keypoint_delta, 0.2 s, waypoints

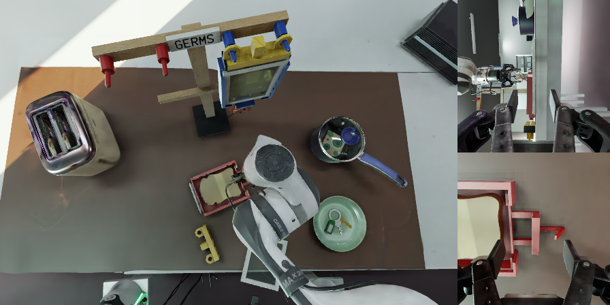R 90 679 31, -1 100 -1, 92 1 40, 68. L 114 761 -432, 24 -1 97, 0 100 1, 45. Camera 763, 2 99 15, 100 -2 0

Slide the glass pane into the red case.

R497505504499501499508498501 L500500500500496500500505500
